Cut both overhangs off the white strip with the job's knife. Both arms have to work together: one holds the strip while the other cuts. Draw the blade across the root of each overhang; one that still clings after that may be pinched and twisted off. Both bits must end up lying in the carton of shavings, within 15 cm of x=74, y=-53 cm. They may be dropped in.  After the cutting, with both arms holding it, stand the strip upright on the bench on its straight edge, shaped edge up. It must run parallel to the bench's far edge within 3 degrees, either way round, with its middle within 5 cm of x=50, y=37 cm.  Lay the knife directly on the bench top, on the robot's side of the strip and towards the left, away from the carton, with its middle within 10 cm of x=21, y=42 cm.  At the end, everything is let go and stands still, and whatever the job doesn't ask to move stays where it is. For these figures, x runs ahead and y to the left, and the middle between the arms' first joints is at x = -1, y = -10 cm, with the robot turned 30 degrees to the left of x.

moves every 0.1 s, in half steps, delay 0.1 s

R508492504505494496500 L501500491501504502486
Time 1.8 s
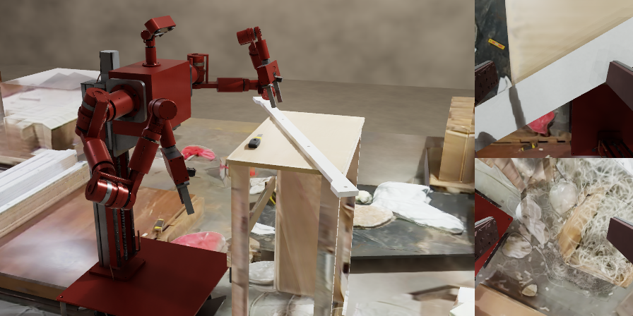C520 R465667602524597495527489404094e423645573 L545637793527596490467500406094e535618834

R517484506510490492500 L503498484503510501486
R531466510519480487500 L504496475504516500495e500474511
R543454514525470482500 L504496471504520500500e500468517
R550446515528466477500 L506494459505524502500
R553440517531462476500 L507494449506530504500
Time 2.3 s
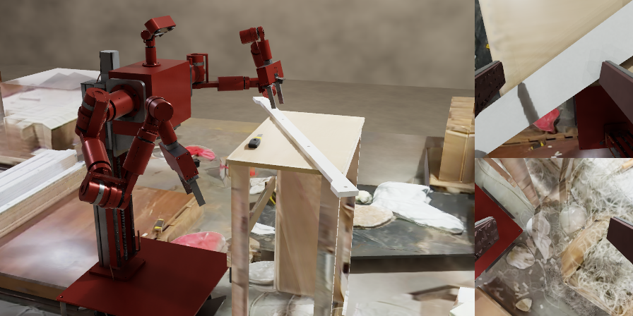C520 R474657605536591519549499413094e421644571 L546636786522597490452502412081e535614832

R554438519531460476500 L506494442507536506500e508470469
R554438519531462476500 L507494438508536505500e507464467
R558440530534462477500 L508492440508536505500
R560442542534462477500 L507494438508536505500
R561452571528466479481 L507494438508536505500
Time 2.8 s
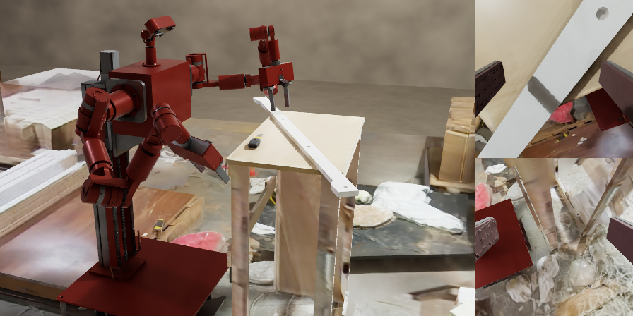C520 R487642610540573556577507436094e424644573 L547635771513599491427503432081e537608822

R560462599525470482481e575514560 L507492438508538505500
R553476615520476486493e571522570 L508492440508536505500
R548488623515482490500 L507494438507536506500
R543494623512486491500 L506494440506534504500
R542496625511488494500 L507494444508532504500
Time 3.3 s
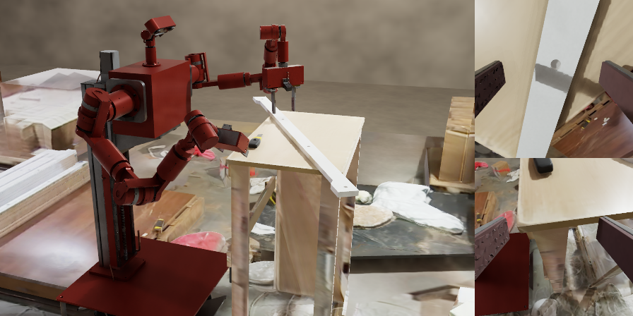C520 R502634638533555577591504458076e440647587 L549634754504600495408501461081e537602806

R541496623511488494500 L507494455506526504500
R541496623511488494500 L504494464503522503500
R540498620509490495500 L503494473503516501500
R539498616509490495500e536510585 L503494480504512500500
R528498588508492497500e526506571 L505496490502508499500
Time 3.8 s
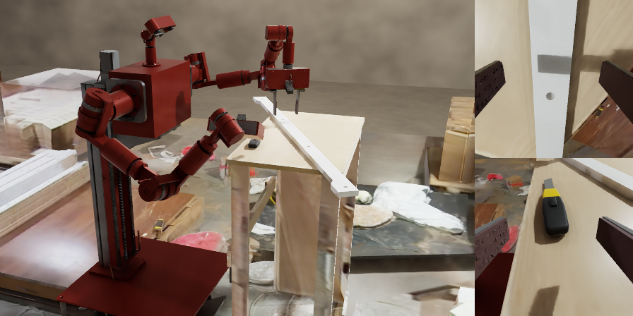C520 R514633674527546585595499470075e451651605 L550633743498600501402499482081e534596794

R518498560506494500500 L504498499
R510500528
R505502507
hold
hold
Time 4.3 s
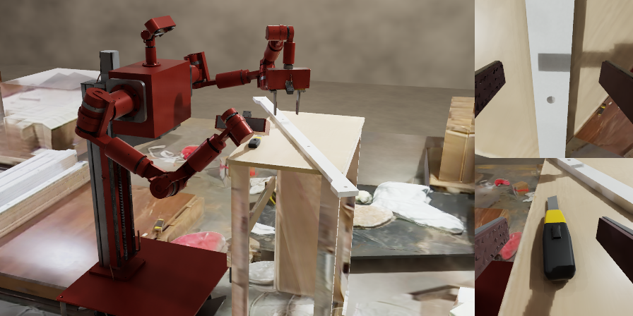C520 R516633682525543587596500473075e455651614 L550633742499600500401499483081e534597793

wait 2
R508512516500496500500 L500518506
R516522532500492500500 L500538511
R514530531500492500480 L501542508500498500487
R509536524500494500480 L500540504500498500487
R506536515501498502493 L499536503500500500495
R503534509 L500534500
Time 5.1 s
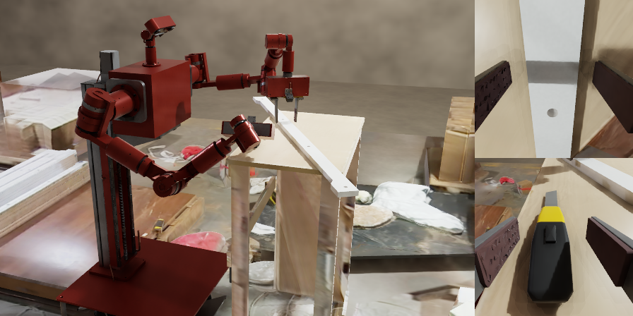C520 R519639687520543588598499478057e455652617 L550642744500600500401500483070e535602796

R501520504500500500460e495512517 L500518500501500502460
R499506503500500500460e499504515 L501504502501500502460
R499500503500500500460 L500500500500500500460
R500500500500500500467 L500500500500500500460
R500500500501500502467 L500500500500500500460
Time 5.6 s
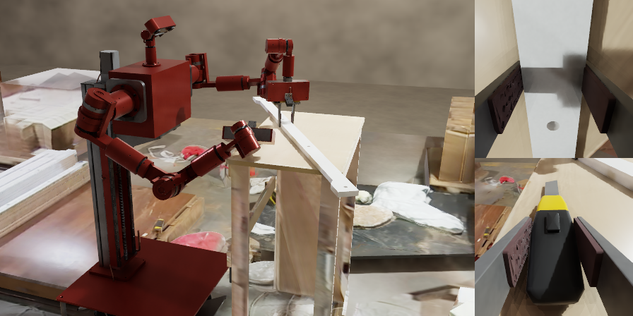C520 R519643688520543588598499478034e454654620 L550646744499600500401499483044e535605797

R500500500501500502467 L500500500500500500460
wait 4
R499482492 L500492500
R496462484 L500484500
R485446459505506502490 L506490504499494498490
R472436436510510505490 L514496508499488498490
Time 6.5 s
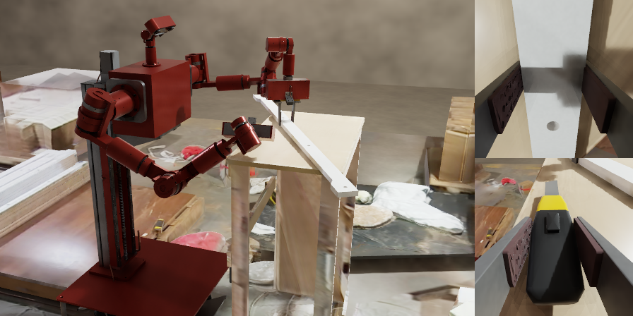C520 R517636685521542589597502477034e453654617 L550644745499600501402499483044e536604797

R459460411521518509490 L525498516500478500490
R447486396527526516490 L532500522500470500490
R445502390528528519490 L543500529500460500490
R443502391530528517490e418560475 L550498533500456500490
R443502391530530517490e417552477 L554498536500454500490
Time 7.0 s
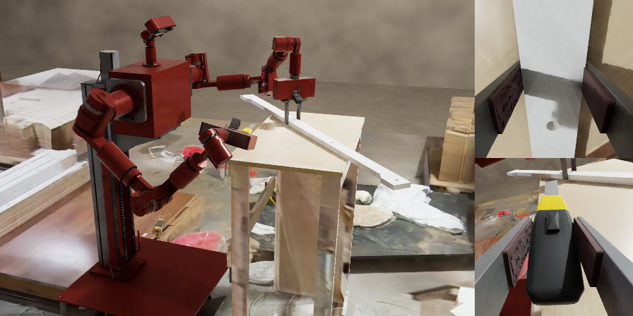C520 R504630658537524590588522458034e439663607 L560644751499600501411500455044e536603800

R443502391530530517490 L554498537500452500490
R443502391530528517490 L550498533500452500490
R442502389530528517490 L547498529500452500490
R443502391528528517490 L541498523499452498490
R443502391528528517490 L534498517499452498490
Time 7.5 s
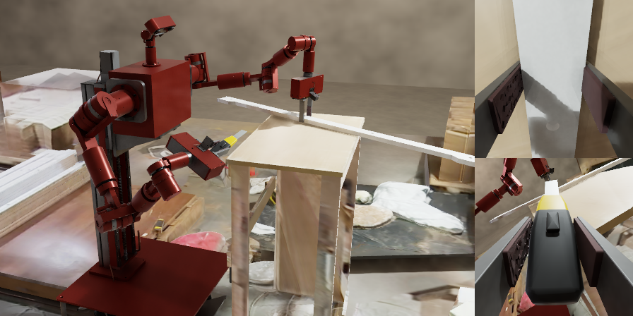C520 R490630631556508583571546447034e418673602 L572644759499600501437500422044e536600802

R443502391530530517490 L527498509500452500490
R441500392530528517490 L521498505500454500490
R439502393527528516490 L511500494500452500490
R439500393527528516490 L501500487500454500490
R437500393528528517490 L492498479500454500490
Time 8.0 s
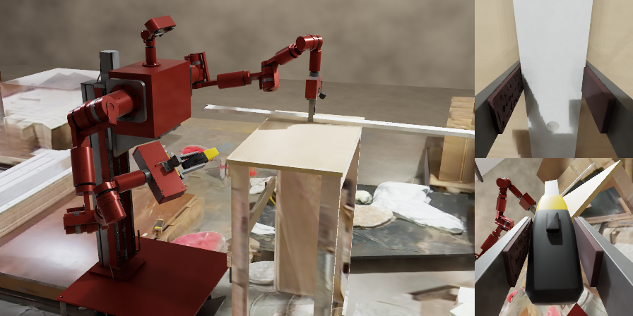C520 R474630602575498566547570447034e397675597 L578644760499600500479500402044e536598800

R437498393527528516490 L488498473500454500490
R435498394527526516490 L481500465500452500490
R434498396527526516490 L475500460500454500490
R432498397525526514490 L466500455500454500490
R430498398525524514490 L460500451500454500490
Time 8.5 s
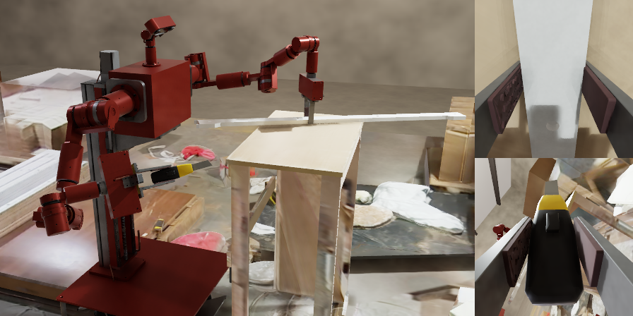C520 R456629573590496543523588459034e380671592 L573644751499600500525500403044e534599794

R430496398525524514490 L453500443500454500490
R430496398525524514490 L446500435500454500490
R429496400525524514490 L442500434500454500490
R428496399525524514490 L439500433500454500490
R429496400525524514490e462450467 L437500434500454500490
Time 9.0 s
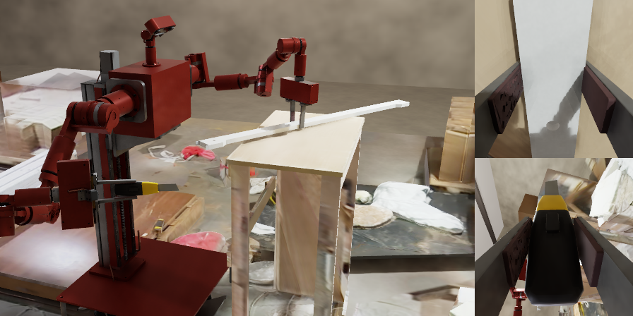C520 R437628545598501521503598479034e365661585 L559644735499600500565500424044e531601784

R429498400525524516490e464444466 L435500434500456500490
R432496403523522515490 L438500437500458500490
R436496408522522513490 L443500444502460499490
R452496433516516509490 L453500453500470500490
R467498457511510507490 L463498463500476500490
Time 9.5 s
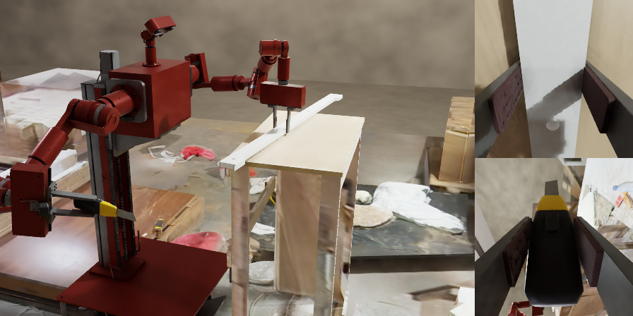C520 R419628519599512501488599503034e355647578 L542644718499600500590501457044e525601772

R486500480506506504490 L477506479500488500490e493490492
R499498496 L488516490500492500490e502496506
L497510497
hold
hold
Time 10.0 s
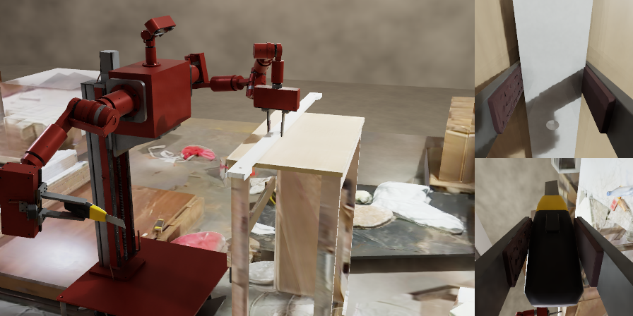C520 R416627515599514498486599507034e353642576 L538646714500600501594501465044e523600769

hold
L500500500500500500532
L500500500500498500532
L500500500500500500524
hold
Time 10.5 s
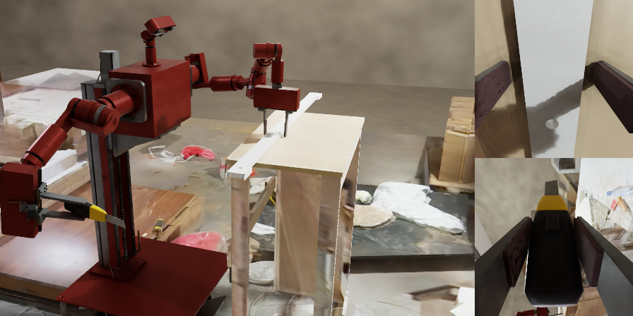C520 R416627515599514498486599507034e353642576 L538645714499600500594501466073e523600770

hold
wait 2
L506484517
L513466536
L534460569
L551460596
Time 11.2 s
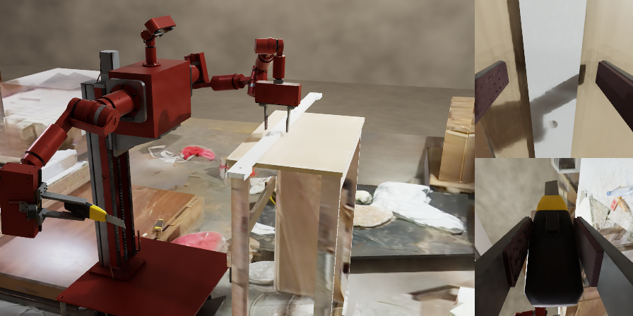C520 R416627515599514498486599507034e353642576 L540641719499600500594501465075e526598774

L567478612
L576494619
L578500625
L576502625
L569502628
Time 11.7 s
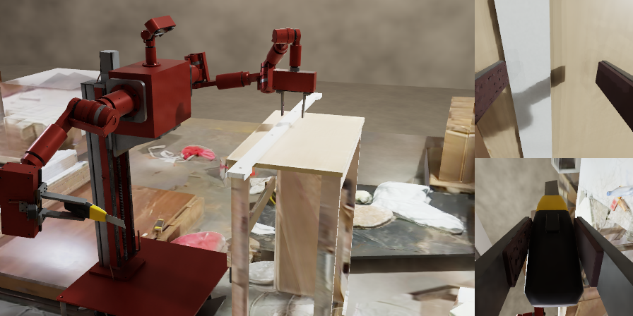C520 R416627515599514498486599507034e353642576 L559637750499600500594501465075e535599797

L562500633
L554498636
L548498636
L539500639
L534500643
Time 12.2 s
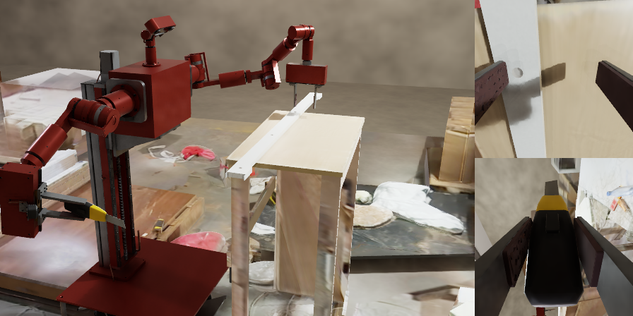C520 R416627515599514498486599507034e353642576 L575637790499600500593500464075e537601823

L530498645
L525498642
L522498641
L523498637
L518498600
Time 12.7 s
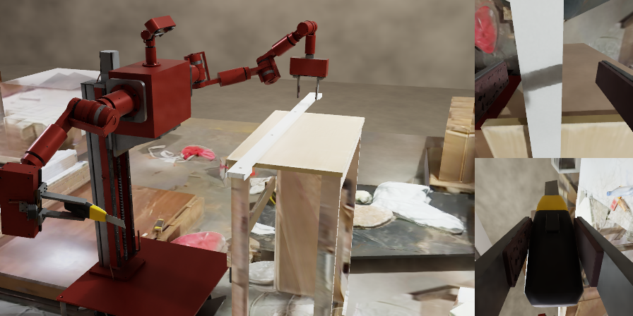C520 R416627515599514498486599507034e353642576 L582636825499600500593501464075e533600841

L510498567
L505498532
L501500508
hold
hold
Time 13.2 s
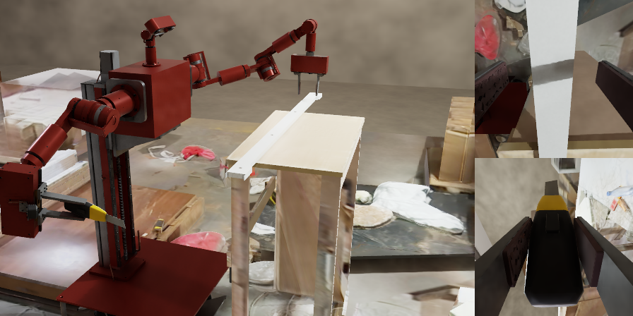C520 R416627515599514498486599507034e353642576 L584636837499600500594500465075e531598846

L500514500
L500528500
L498532501500500500493
L498534501500500500493
L501532502
L500528500
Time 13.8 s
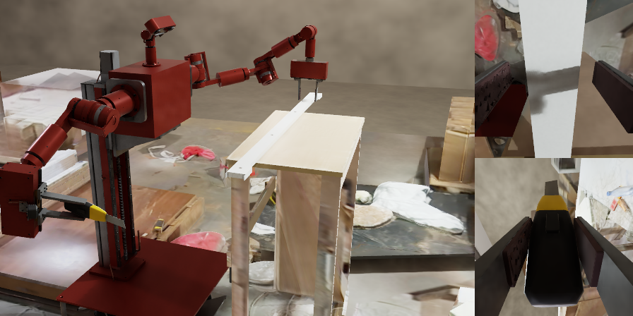C520 R416627515599514498486599507034e353642576 L584643838499600500594500466070e530603848

L498514501500500500460
L500504500500500500460
L500500500500500500460
L500500500500500500460
L500500500500500500460
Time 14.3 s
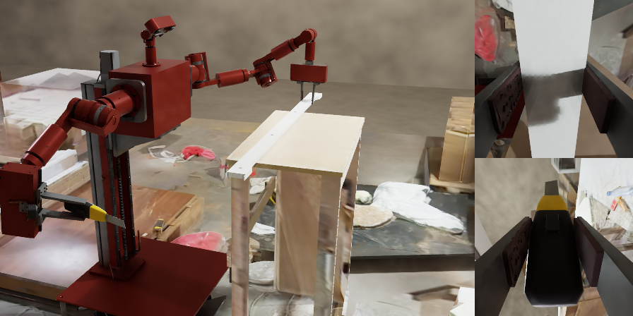C520 R416627515599514498486599507034e353642576 L584646838499600500594501466044e530605849

L500500500500500500460
L500492500
L500482500
L496488482
L491496465
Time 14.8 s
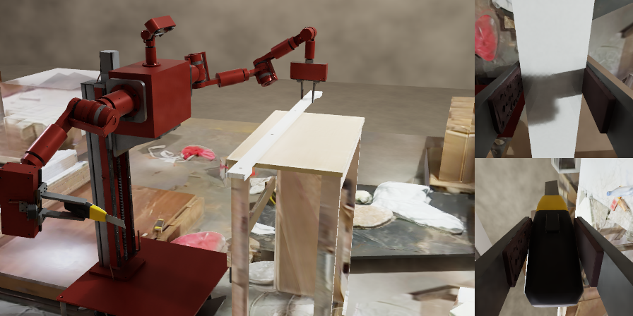C520 R416627515599514498486599507034e353642576 L583644837500600500594500466044e530604848

L486500444500502500490
L484500429
L479500408500504500490
L473500393500506500490
L472502384501506502490
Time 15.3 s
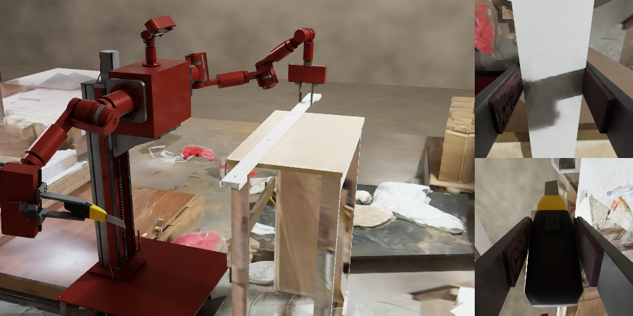C520 R416627515599514498486599507034e353642576 L579644818500600500594500465044e533606842

L473500386499506503490
L472500383498506501490
L472500383500506500490
L470500385500506500490
L470500385500506500490
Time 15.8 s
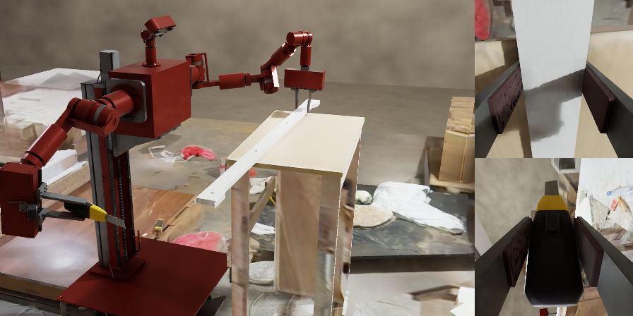C520 R416627515599514498486599507034e353642576 L572643787499600500592501462044e537607825

L472500383500506500490
L471498381500506500490
L472498383500506500490
L470500383
R502504506 L472500389500504500490
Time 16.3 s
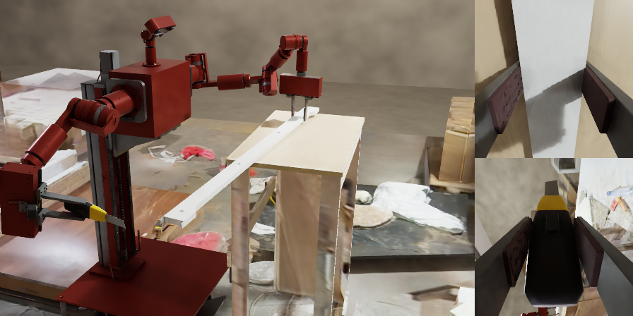C520 R416627515599514498486599507034e353643576 L564644756499600500590501457044e536604803

R504510511 L473498393
R507512512 L478498412500504500490
R507512514 L482500428
R507512514 L488508455
R507512512 L494514479
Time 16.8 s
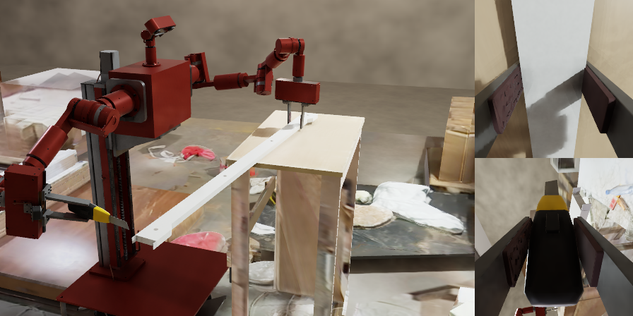C520 R418630518599515498485599506034e354646578 L558644732499600500589501454044e531599783

R505508507 L499510492
hold
hold
hold
hold
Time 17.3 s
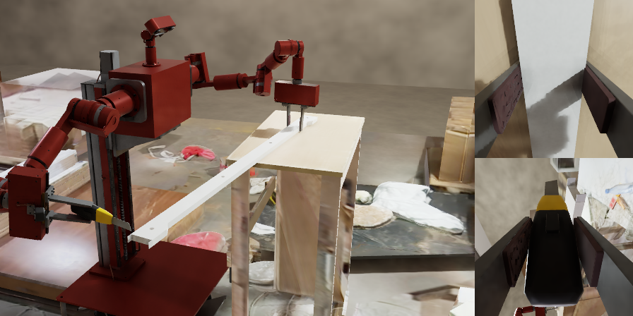C520 R418631519599515498485599507034e354649580 L558645730499600500589501454044e530599781

R503510509
R507522519501498502490
R510526520
R510526522
R503522514
R497516503
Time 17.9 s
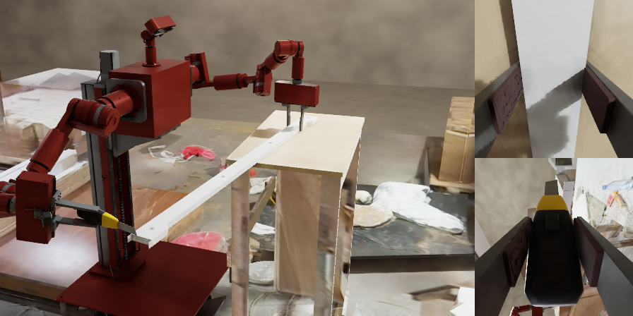C520 R420637524599516499485599507034e355653583 L558645730499600500589501454044e530599781

R497512503
R498510505
R498510507
R497508510
R496510508
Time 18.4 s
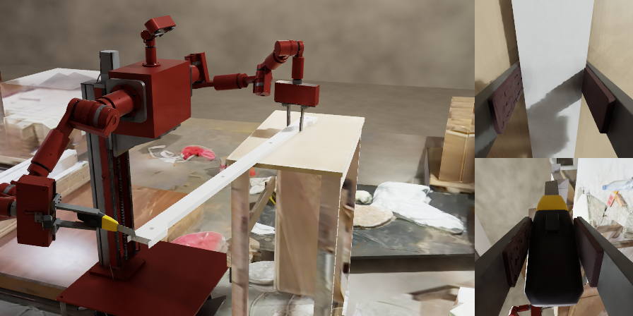C520 R420638525599514498486599506034e355655585 L558645730499600500589501454044e530599781

R495512504
R495514504
R497516503
R496516501
R496514500
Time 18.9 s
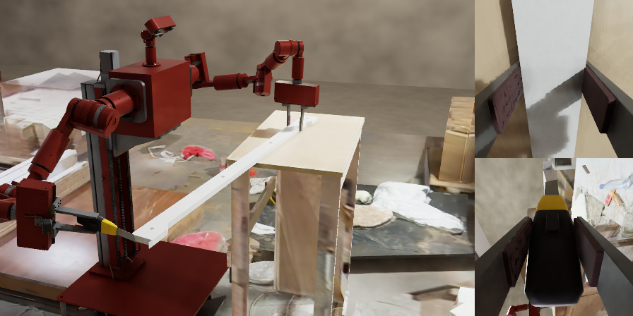C520 R419642526599515499485599507034e355655586 L558645730499600500589501454044e530599781

R498494488
R497472475503500501490
R517458460501492502490
R537452450498486501490
R545456454500486500490
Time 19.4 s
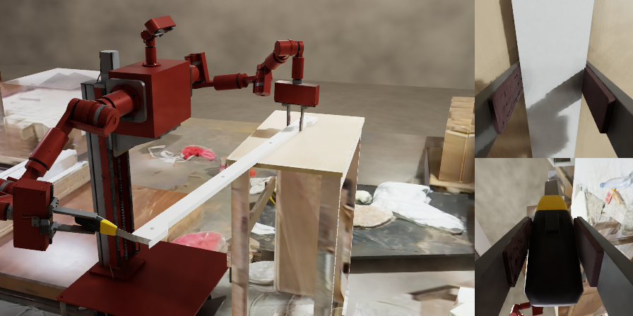C520 R422636518599516504484598507034e356648579 L558645730499600500589501454044e530599781

R547464459500486500490
R539488479498492501490
R530510495
R517510500
R504502500
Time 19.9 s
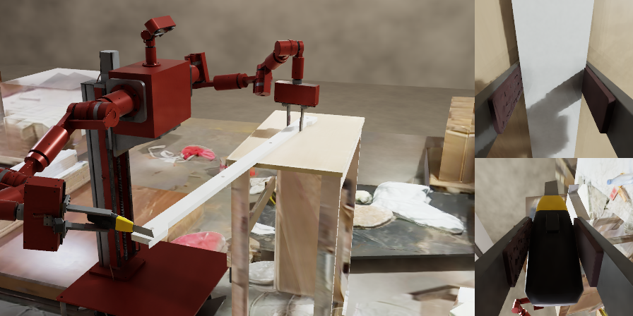C520 R431634513598516510483598506034e361638570 L558645730499600500589501454044e530599781

hold
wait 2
R508508505
R515516512
R508518510
R500516504
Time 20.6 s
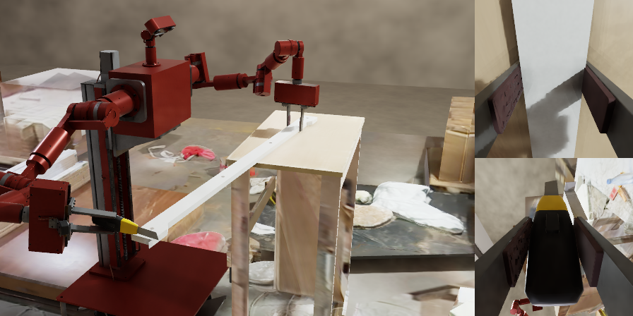C520 R433636514598516510483598505034e362641571 L558645730499600500589501454044e530599781

R498512501
R497510503
R496508506
R495508508
R496510506
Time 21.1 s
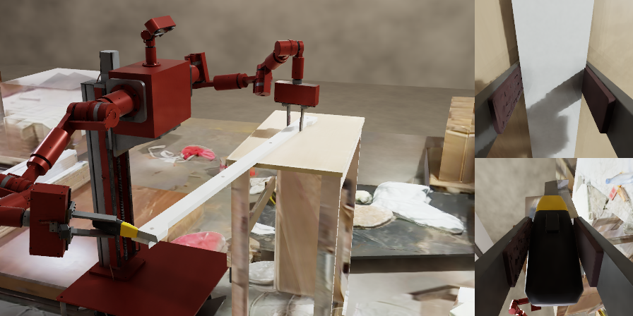C520 R432638515598516510484599505034e361643572 L558645730499600500589501454044e530599781

R497512503
R497512503
R495514504
R496518501
R498518501
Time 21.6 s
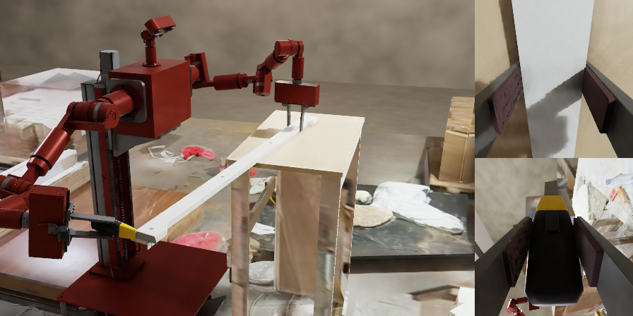C520 R431640516598515509484599504034e361644573 L558645730499600499589500454044e530599781

R483496489
R470476477
R456440484
R444414497
R456428501
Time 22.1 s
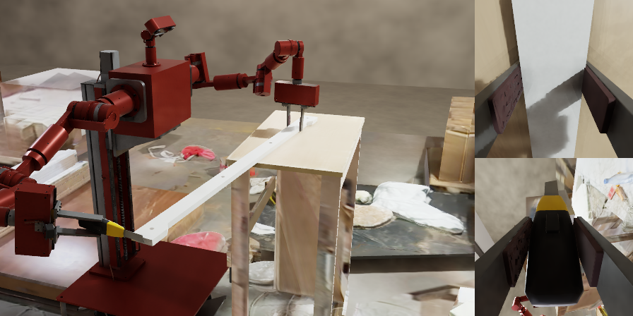C520 R422631514598516510484598506034e357636570 L558645730499600499589501454044e530599781

R469448503
R484474502
R496496501
hold
hold
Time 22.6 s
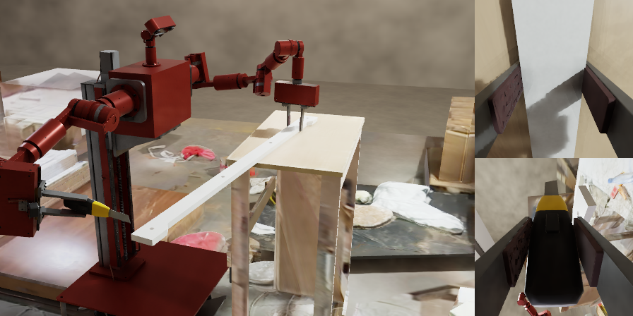C520 R418624514598516510483598505034e354629569 L558645730499600499589501454044e530599781

R506492498490500502490 L500492500
R510482498482500502490 L500486500
R516468498470496505490 L506490515
R522458496460494506490 L511498530
R533444498447490507490 L522500554
R542438504437488508490 L530500570500498500490
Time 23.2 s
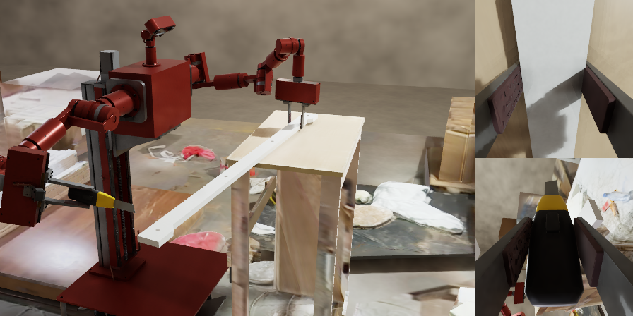C520 R422617513597523508480595478034e355626568 L559644734499600500589501455044e531599785

R555438516437484508490 L537500589
R565442527439480508490 L542500602500496500490
R575450541440474505490 L545500609
R581456553442470504490 L545500609500496500490
R591468569446466503490 L545500609500496500490
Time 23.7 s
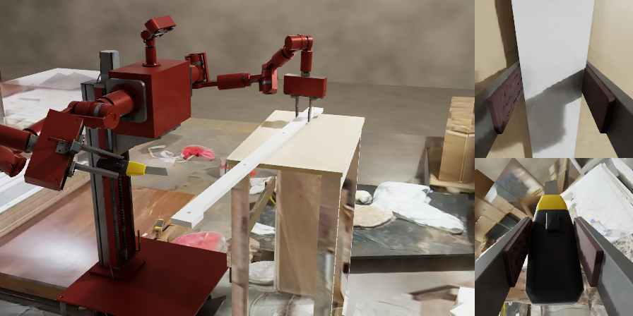C520 R442600522593534511488560421034e355614565 L571643763499600500591501458044e537602806

R598478581446460503490 L547500610500494500490
R597494596452458503490 L547500610
R595504608458456501490 L545500611500496500490
R587520615465454498490 L545498609500494500490
R580532620470454498490 L543498606
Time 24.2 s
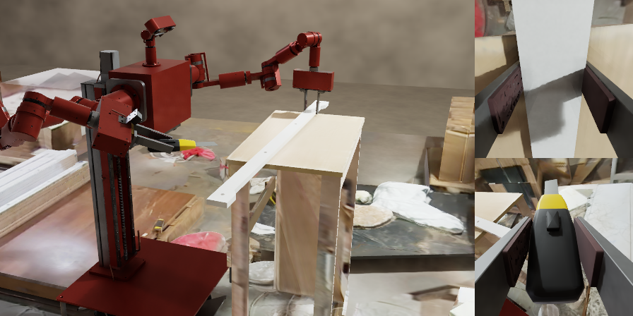C520 R465598546586542528521523405034e356598564 L582644789499600500592501462044e537602821

R570538626476456498490 L538500591500496500490
R560544629482456498490 L531500578
R550548631488456496490 L523498557500498500490
R541552634492458496490 L517498541
R527554635496460495490 L509500518
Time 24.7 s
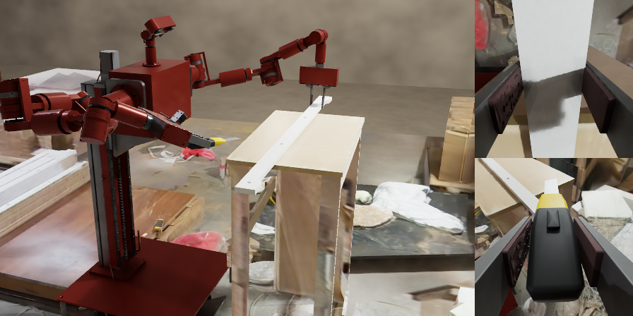C520 R483610584569546556562502422034e368587561 L591644812499600500594501465044e536598828

R516556637500460496490
R523550638503468497490
R530538640504478499490
R537530640502486499490e567502490
R542524638500490500490e578504492
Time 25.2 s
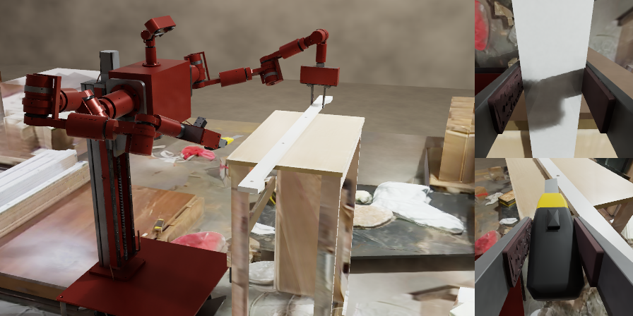C520 R490621618554543572580500440034e382583560 L592644812499600500594501465044e536598828

R548520636500494500490
R551516639500494500490
R551514639
R553512638e623494527
R555512637e629496542
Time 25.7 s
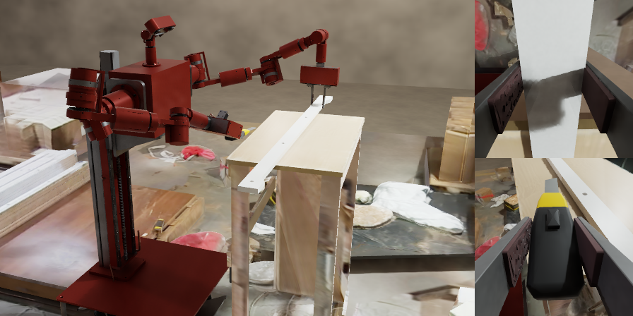C520 R504625655551543574582501443034e409580563 L592644812499600500594501465044e536598828

R553512638
R553514638
R552514641
R552514641
R554516640
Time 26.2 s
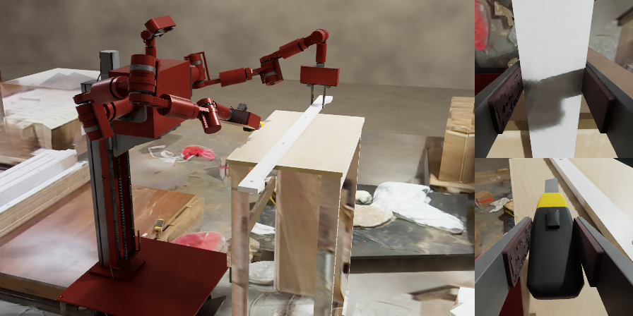C520 R519629692550543575583501444034e442575583 L592644812499600500594501465044e536598828

R555520637e588500623
R553522638
R551522637
R551524639
R546524624
